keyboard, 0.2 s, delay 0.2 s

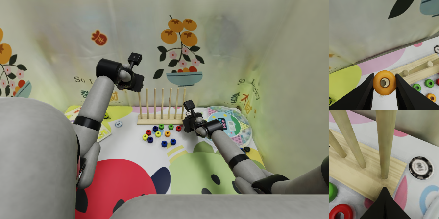R 111 644 550, -36 64 68, 88 -1 47, 0. L -111 433 575, 25 71 66, 93 1 -36, 27. Base. Camera 667, 0 71 70, 100 -1 0

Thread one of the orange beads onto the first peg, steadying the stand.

L> f1 x5
